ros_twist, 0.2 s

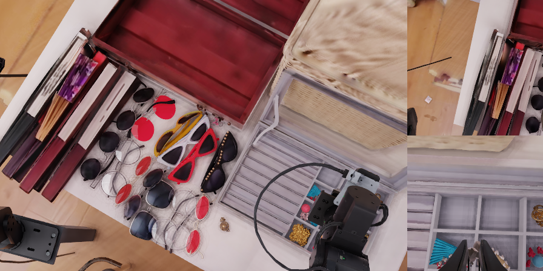R 310 -308 80, 59 -4 -81, -7 -100 0, 11. L 272 372 317, 51 5 -86, 10 -100 0, 98. Camera 139 -82 1093, 18 7 -98, 35 -94 0

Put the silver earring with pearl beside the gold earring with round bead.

right_twist: {linear: {x: -0.057, y: 0.060, z: 0.009}, angular: {x: 0.01, y: 0.07, z: -0.03}}
right_gripper: {position: 0.000}
left_twist: {linear: {x: 0.000, y: 0.000, z: 0.000}, angular: {x: 0.00, y: 0.00, z: 0.00}}
left_gripper: {position: 0.098}
